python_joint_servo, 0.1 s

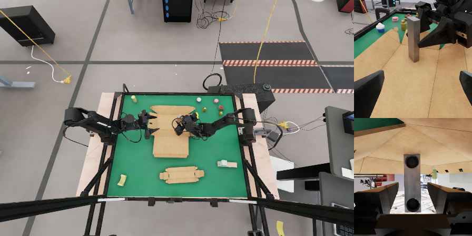R joints -1 113 48 31 41 24, 127 -16 62, 67 61 -42, -67 74 2, 55. L joints 15 79 7 54 -1 1, 82 138 97, 24 -93 -29, -97 -25 0, 79. Camera -302 -5 1027, 41 1 -91, 1 -100 -1
right.servo_j([-0.021, 1.971, 0.842, 0.539, 0.707, 0.427])
right.gripper.move(0.055)
left.servo_j([0.258, 1.376, 0.125, 0.944, -0.009, 0.013])
left.gripper.move(0.079)

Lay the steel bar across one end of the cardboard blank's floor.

right.servo_j([-0.021, 1.983, 0.839, 0.554, 0.707, 0.427])
right.gripper.move(0.018)
left.gripper.move(0.080)
